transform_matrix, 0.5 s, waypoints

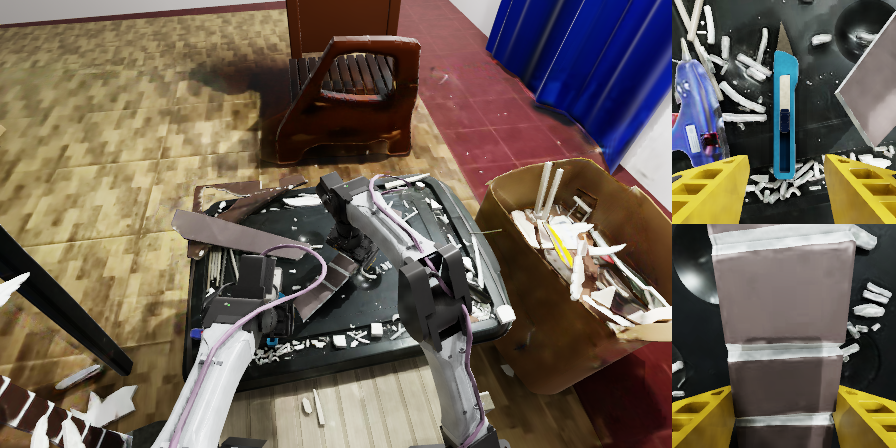R 429 -23 56, 13 -9 -99, -67 -75 -3, 59. L 264 163 82, 41 -3 -91, -7 -100 0, 48. Camera -59 43 785, 63 -4 -78, -6 -100 0
right matrix: 0.734 -0.665 0.134 0.429 -0.660 -0.746 -0.085 -0.023 0.157 -0.026 -0.987 0.056; gripper: 0.059
left matrix: 0.909 -0.070 0.411 0.264 -0.064 -0.998 -0.029 0.163 0.412 0.000 -0.911 0.082; gripper: 0.048

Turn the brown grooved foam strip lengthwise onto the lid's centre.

right matrix: 0.936 -0.332 0.115 0.463 -0.328 -0.943 -0.053 -0.003 0.126 0.012 -0.992 0.057; gripper: 0.054
left matrix: 0.909 -0.072 0.411 0.264 -0.065 -0.997 -0.031 0.163 0.412 0.001 -0.911 0.082
